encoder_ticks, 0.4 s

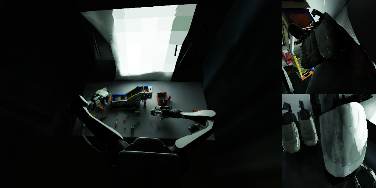R joints -26 -67 44 132 72 -71, 394 -65 73, 61 68 -41, -20 63 75, 5, tips 31 87 70, 33 56 73, 27 73 8, 43 70 -3, 56 69 -17. L joints 74 -31 59 -10 -37 32, 385 361 111, -8 -50 -86, 100 0 -10, 13, tips 28 -88 77, 28 -49 79, 22 -72 16, 38 -71 6, 54 -70 -5. Camera -198 31 1221, 54 4 -84, 9 -100 2
1750,1282,2545,3555,2862,1239,5,31,87,70,33,56,73,27,73,8,43,70,-3,56,69,-17,2891,1691,2721,1937,1625,2410,13,28,-88,77,28,-49,79,22,-72,16,38,-71,6,54,-70,-5

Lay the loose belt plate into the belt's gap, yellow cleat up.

1742,1339,2554,3531,2862,1078,15,31,88,71,33,55,74,27,73,8,43,70,-3,56,69,-17,3068,1681,2519,1437,1387,2716,25,27,-91,78,28,-48,79,22,-72,16,37,-71,6,54,-70,-5
